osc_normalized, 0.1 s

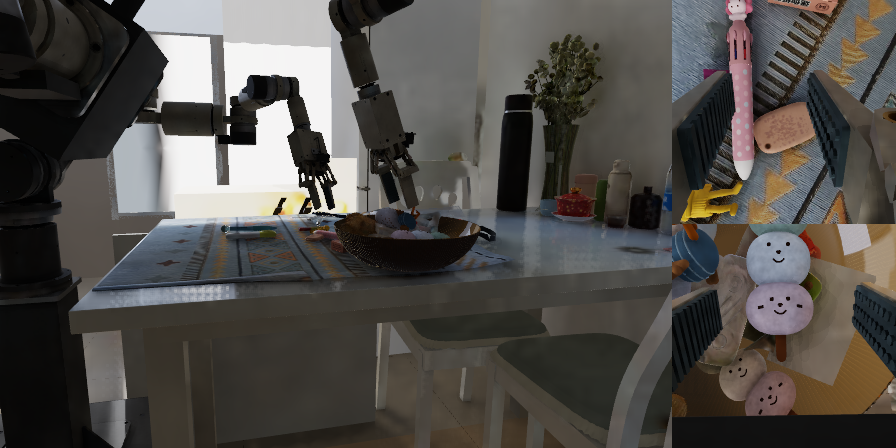R 549 -260 125, 34 3 -94, 9 -100 0, 61. L 468 28 87, 17 -44 -88, -85 -53 10, 35. Camera 273 -960 214, 22 96 -17, 98 -22 0

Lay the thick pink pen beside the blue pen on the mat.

[0.000, -0.001, 0.015, 0.000, 0.000, 0.000, -0.45, 0.015, -0.004, -0.016, -0.002, -0.019, 0.000, 0.11]
